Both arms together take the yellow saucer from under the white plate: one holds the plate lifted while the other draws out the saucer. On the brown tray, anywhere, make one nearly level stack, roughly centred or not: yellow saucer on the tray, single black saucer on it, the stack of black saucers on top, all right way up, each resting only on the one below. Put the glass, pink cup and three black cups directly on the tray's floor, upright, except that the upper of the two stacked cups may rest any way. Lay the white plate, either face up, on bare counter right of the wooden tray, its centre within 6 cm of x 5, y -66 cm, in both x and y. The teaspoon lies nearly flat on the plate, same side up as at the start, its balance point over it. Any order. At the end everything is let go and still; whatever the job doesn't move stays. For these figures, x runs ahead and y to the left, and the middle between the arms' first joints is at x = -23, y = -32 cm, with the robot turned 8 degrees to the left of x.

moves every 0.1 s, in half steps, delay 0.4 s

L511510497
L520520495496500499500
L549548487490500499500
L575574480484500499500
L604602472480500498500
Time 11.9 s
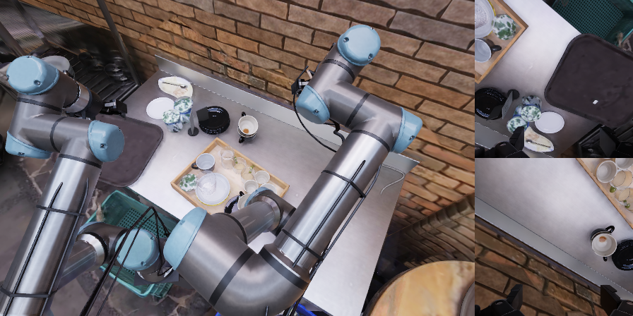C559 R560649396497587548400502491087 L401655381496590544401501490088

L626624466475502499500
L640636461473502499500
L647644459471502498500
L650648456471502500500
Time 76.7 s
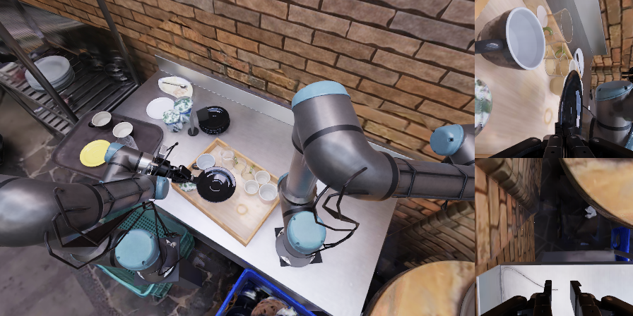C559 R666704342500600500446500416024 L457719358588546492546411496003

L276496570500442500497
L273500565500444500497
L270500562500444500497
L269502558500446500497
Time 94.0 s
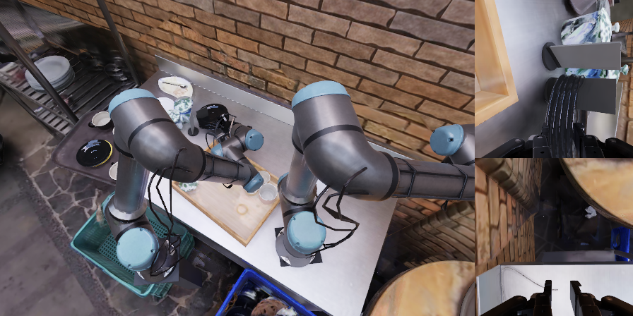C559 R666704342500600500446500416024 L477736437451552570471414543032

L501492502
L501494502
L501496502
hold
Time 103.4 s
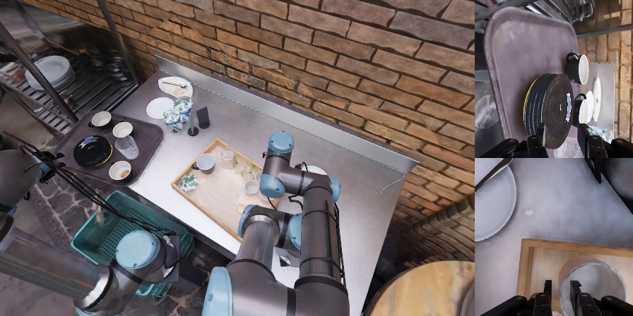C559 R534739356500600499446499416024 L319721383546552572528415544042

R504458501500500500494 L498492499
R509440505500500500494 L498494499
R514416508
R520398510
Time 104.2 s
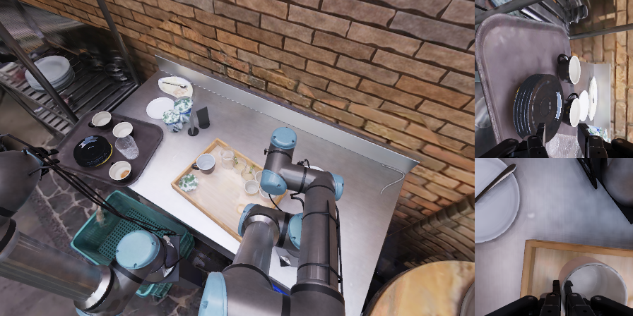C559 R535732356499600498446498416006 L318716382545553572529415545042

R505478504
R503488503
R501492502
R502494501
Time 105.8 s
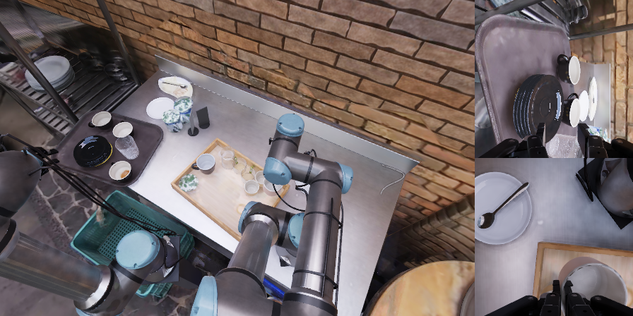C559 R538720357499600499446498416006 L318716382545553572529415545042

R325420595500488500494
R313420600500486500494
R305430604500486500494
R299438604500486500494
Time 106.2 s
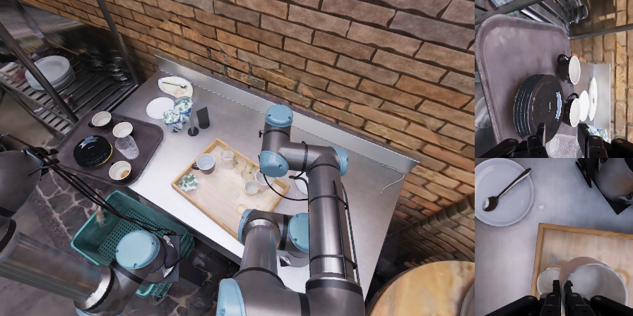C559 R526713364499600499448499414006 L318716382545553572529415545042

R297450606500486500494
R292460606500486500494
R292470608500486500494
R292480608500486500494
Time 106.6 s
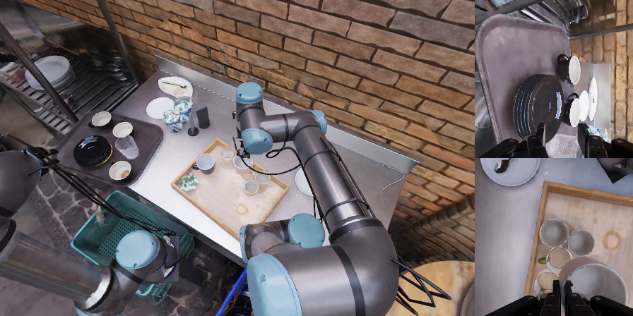C559 R504704377500600499453499412006 L318716382545553572529415545042

R291488610500486500494
R292494608500486500494
R292498608500486500494
R292502608500486500494
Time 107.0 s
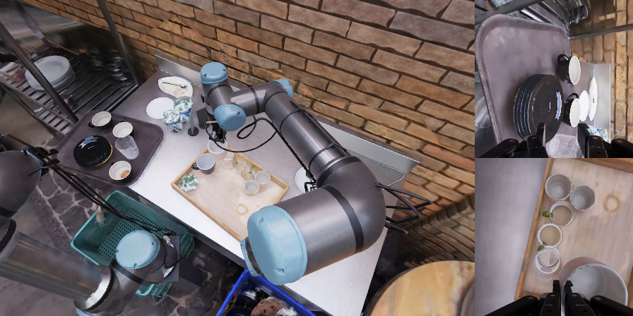C559 R480699390500600499459499409006 L318716382545553572529415545042

R292504608500486500494
R292506608500486500494
R292512608498486499494
R294518609498486499494
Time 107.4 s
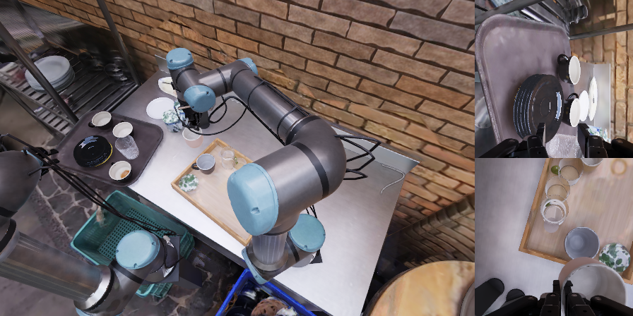C559 R458697402500600499463499407006 L318716382545553572529415545042

R296532608498486499494
R297544606500486500494
R316576595500488500494
R336604584500488500494
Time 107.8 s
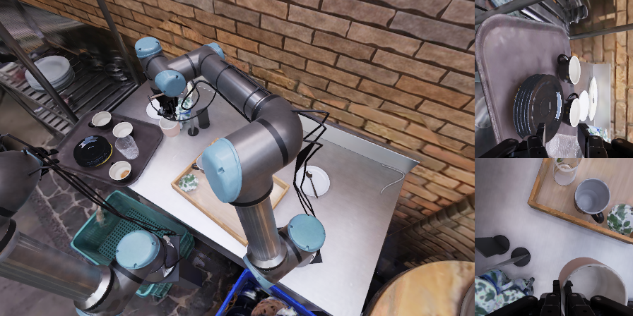C559 R433697416500600499469499405006 L318716382545553572529415545042

R371640563500492500494
R403668549500494500494
R435674531
R457674519
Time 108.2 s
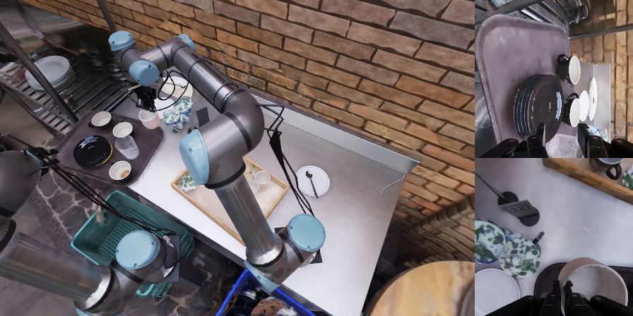C559 R409702429500600499474499403006 L318716382545553572529415545042

R474644509
R487620502
R494590500
R497570497
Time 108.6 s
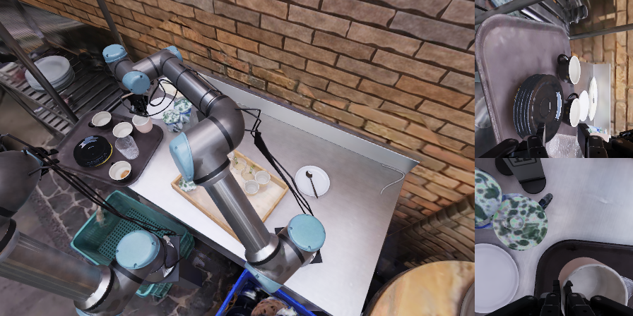C559 R396720436500600499477499403006 L318716382545553572529415545042

R499548498
R499532498
R499520498498498499520
R499512498498498499520
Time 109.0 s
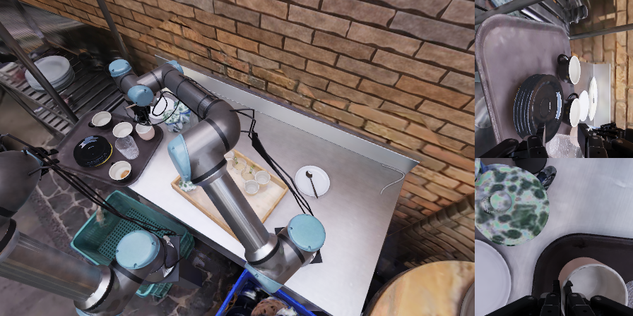C559 R394735437500600499477499403006 L318716382545553572529415545042

R499508496498498499520
R499506498498500499520
R501504498500500500514
hold
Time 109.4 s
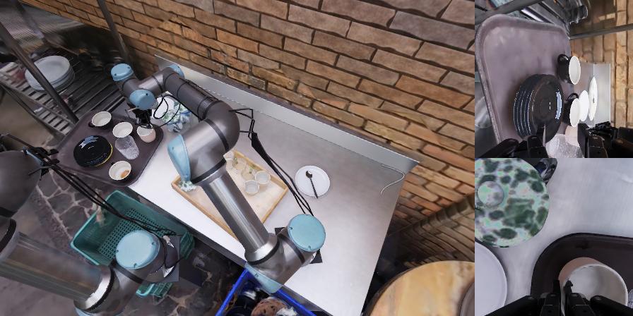C559 R394738437500600499477499403006 L318716382545553572529415545042

hold
hold
hold
R500482500
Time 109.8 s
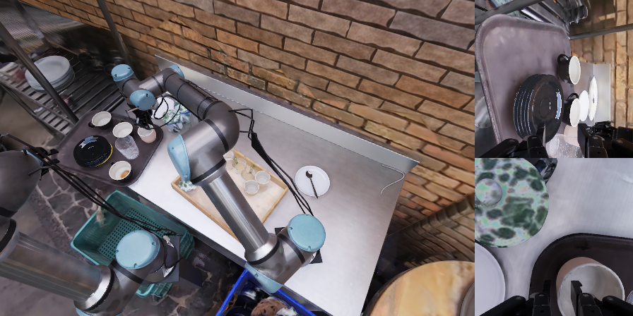C559 R394739437500600499478499402026 L318716382545553572529415545042

R500468500
R499436502
R499410502
R499380504
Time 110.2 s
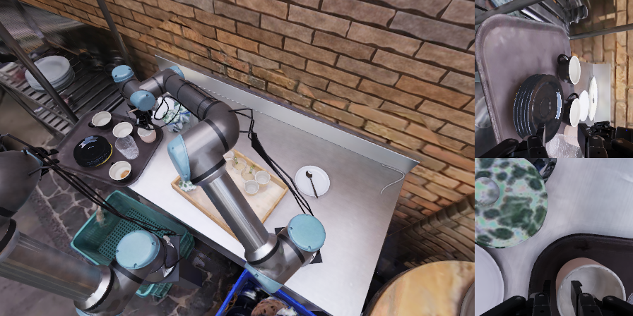C559 R394740436500600499478499402026 L318716382545553572529415545042

R499358502
R499368502
R499386502
R501420502
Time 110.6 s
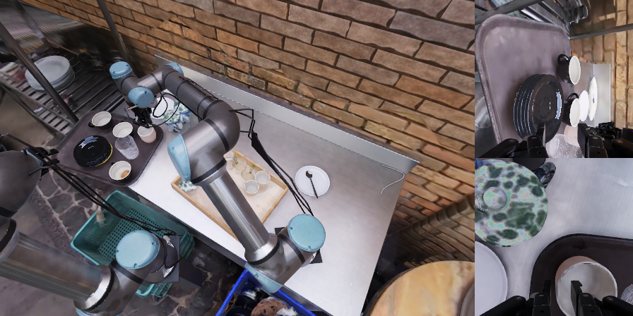C559 R394734436500600499478499402026 L318716382545553572529415545042

R502450501
R502470501
R502484501
R499490502
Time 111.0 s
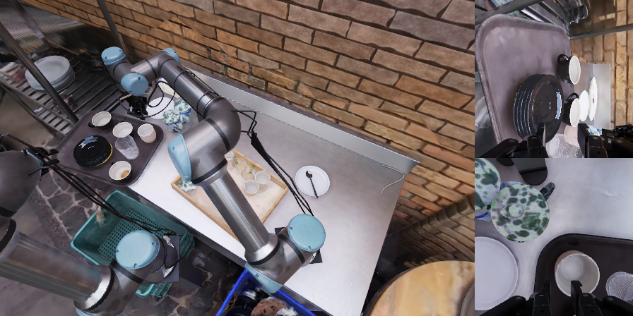C559 R394718436500600499478499402026 L318716382545553572529415545042

R499492502
R499494502
hold
hold
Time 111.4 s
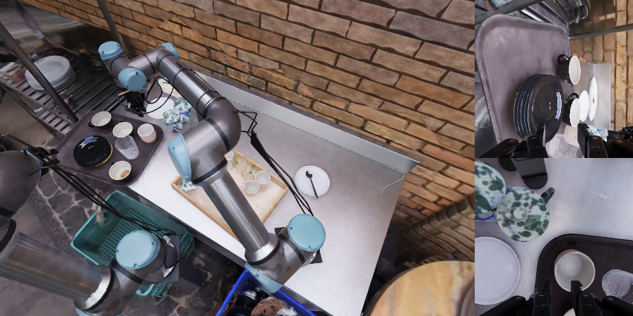C559 R394715436500600499478499402026 L318716382545553572529415545042

hold
hold
hold
hold
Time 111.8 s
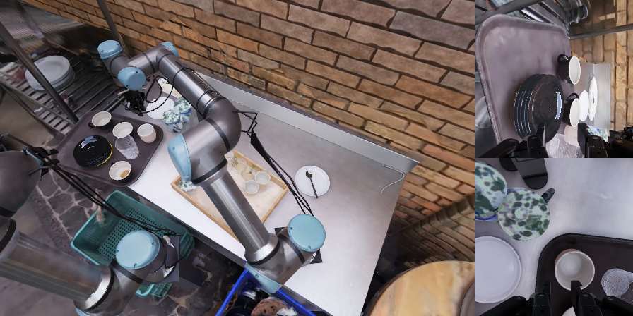C559 R394714436500600499478499402026 L318716382545553572529415545042

hold
hold
hold
hold
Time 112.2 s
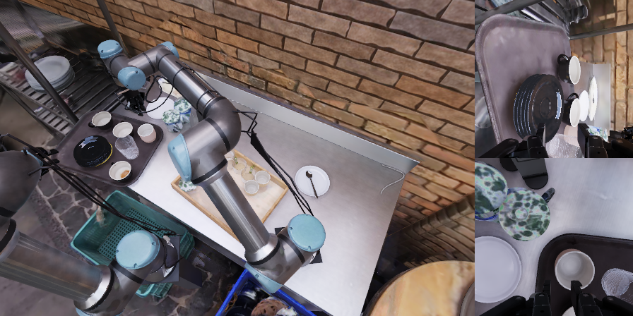C559 R394714437500600499478499402026 L318716382545553572529415545042

hold
hold
hold
hold
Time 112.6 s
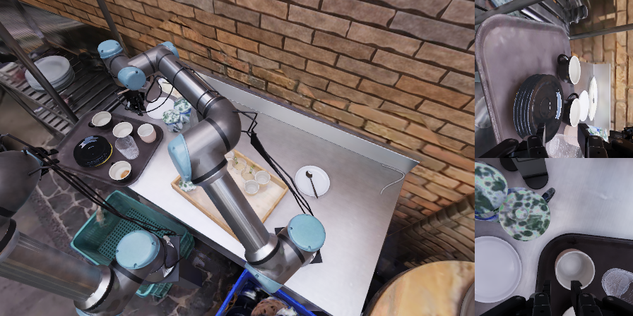C559 R394714437500600499478499402026 L318716382545553572529415545042

hold
hold
hold
hold
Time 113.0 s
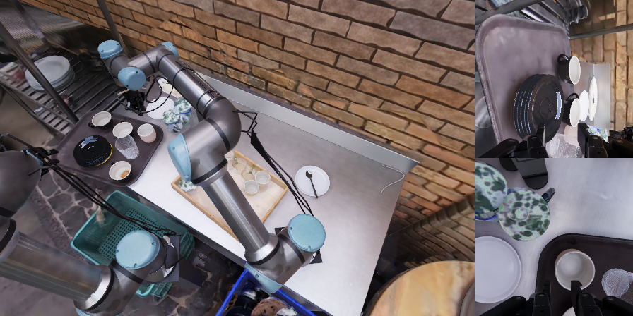C559 R394714437500600499478499402026 L318716382545553572529415545042

done
